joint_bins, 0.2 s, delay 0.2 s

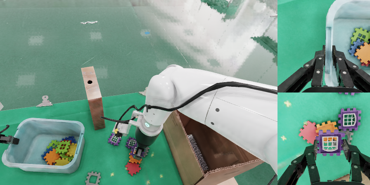R joints 98 -71 -91 53 -100 -72 64, 448 -174 76, 4 5 -100, 87 -49 1, 50. L joints -94 63 65 -32 103 64 -75, 566 282 108, 28 -14 -95, -26 -96 7, 13. Camera 222 -55 745, 60 -22 -77, -23 -97 10

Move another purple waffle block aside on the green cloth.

127 134 127 136 127 129 130 105 128 128 128 128 128 128 128 8
